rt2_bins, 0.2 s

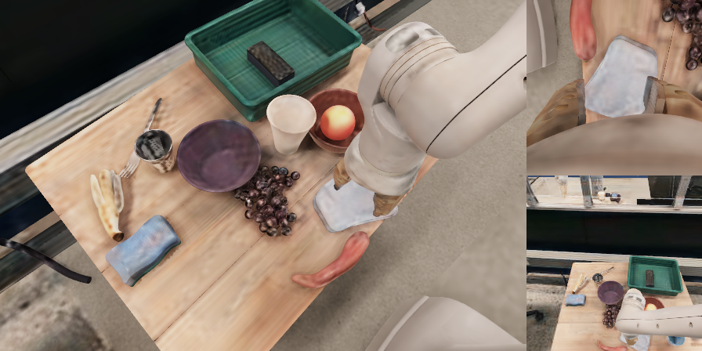R 358 -85 97, 1 0 -100, 100 -2 1, 61. Camera 336 192 616, 30 -35 -89, -76 -65 0

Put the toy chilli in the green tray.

0 110 156 115 128 128 128 149
